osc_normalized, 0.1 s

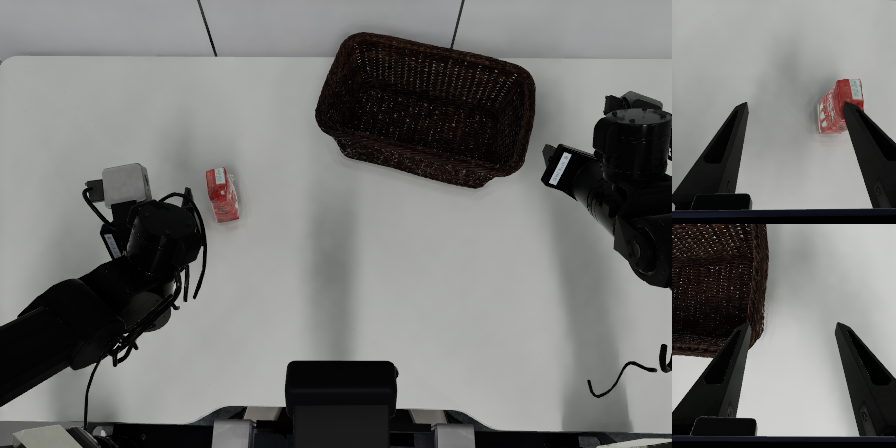R 373 -286 156, 74 1 -67, -20 -95 -24, 61. L 309 233 147, 84 18 -52, 22 -98 2, 71. Camera 1 -8 817, 39 2 -92, 2 -100 -2

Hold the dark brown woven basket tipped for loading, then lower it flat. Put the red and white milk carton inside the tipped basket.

[0.031, 0.015, -0.005, 0.002, 0.004, -0.005, -0.21, 0.010, -0.027, -0.006, 0.004, 0.008, -0.003, -0.42]
